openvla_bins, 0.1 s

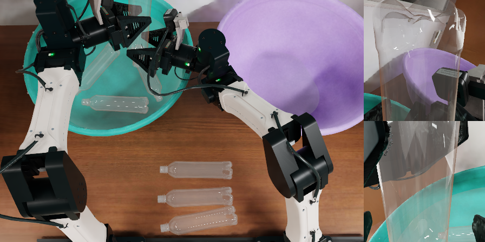R -101 -185 735, -95 -29 8, 25 -63 74, 93. L -92 -237 685, 88 -40 25, 46 66 -59, 50. Camera 900, -2 -37 -93

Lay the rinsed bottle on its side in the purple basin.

128 128 128 128 128 128 255 128 128 128 128 128 128 21
